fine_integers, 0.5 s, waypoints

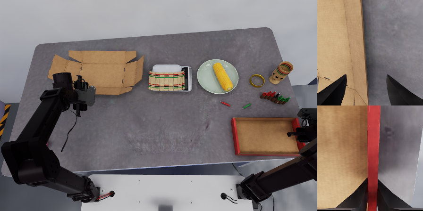R 198 -572 25, 0 -1 -100, -4 -100 1, 8. L 411 351 97, 48 -4 -88, -87 12 -48, 47. Camera 0 -14 878, 41 4 -91, -2 -100 -5
19775,-57184,2486,31303,-653,-4,810,41137,35064,9736,-18111,20742,-5052,4728

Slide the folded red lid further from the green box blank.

19539,-57748,2441,31329,-585,-50,0,42158,36081,9955,-18560,19949,-5394,4808
